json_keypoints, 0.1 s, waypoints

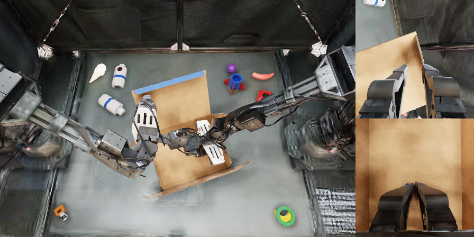R -39 -61 17, -13 43 -89, 95 31 1, 0. L 50 87 225, 94 -4 -33, 32 -15 93, 20. Camera -295 -15 828, 43 2 -90, 1 -100 -2
{"right": {"points": [-23.4, -112.5, 124.0, -48.7, -64.5, 16.5, -29.7, -58.2, 16.7]}, "left": {"points": [-62.9, 91.8, 265.4, 56.6, 84.0, 244.0, 43.7, 90.0, 206.8]}}

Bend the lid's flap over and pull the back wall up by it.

{"right": {"points": [-24.1, -116.3, 120.0, -49.9, -72.1, 10.9, -30.9, -65.8, 10.9]}, "left": {"points": [-60.5, 110.3, 279.6, 53.2, 93.9, 239.5, 36.6, 108.1, 206.3]}}
